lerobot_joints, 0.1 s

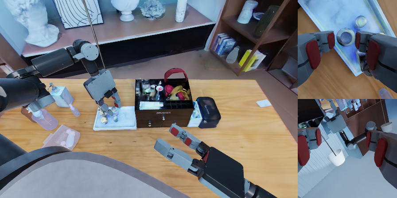R joints -106 88 -126 118 70 -49 -42, 292 79 298, 17 99 1, -84 14 52, 106. L joints -127 -57 130 -73 -58 87 77, 414 454 50, -4 -21 -98, -99 17 0, 55. Torso joints 118. Base. Head 27 52. Camera 73 36 790, 55 28 -79, 45 -89 -1
{"right_j1.pos": -106.3, "right_j2.pos": 88.0, "right_j3.pos": -125.7, "right_j4.pos": 118.4, "right_j5.pos": 69.9, "right_j6.pos": -48.6, "right_j7.pos": -41.8, "right_grip.pos": 100, "left_j1.pos": -127.1, "left_j2.pos": -56.9, "left_j3.pos": 129.8, "left_j4.pos": -73.3, "left_j5.pos": -58.3, "left_j6.pos": 87.1, "left_j7.pos": 77.3, "left_grip.pos": 52, "t1.pos": 117.9, "forward.pos": 0.0, "left.pos": 0.0, "turn_left.pos": 0.0, "pan.pos": 26.7, "tilt.pos": 51.6}

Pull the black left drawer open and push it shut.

{"right_j1.pos": -106.3, "right_j2.pos": 88.0, "right_j3.pos": -125.7, "right_j4.pos": 118.4, "right_j5.pos": 69.9, "right_j6.pos": -48.6, "right_j7.pos": -41.8, "right_grip.pos": 100, "left_j1.pos": -127.3, "left_j2.pos": -56.9, "left_j3.pos": 129.8, "left_j4.pos": -73.3, "left_j5.pos": -58.3, "left_j6.pos": 87.1, "left_j7.pos": 77.6, "left_grip.pos": 60, "t1.pos": 117.9, "forward.pos": 0.0, "left.pos": 0.0, "turn_left.pos": 0.0, "pan.pos": 26.6, "tilt.pos": 51.6}
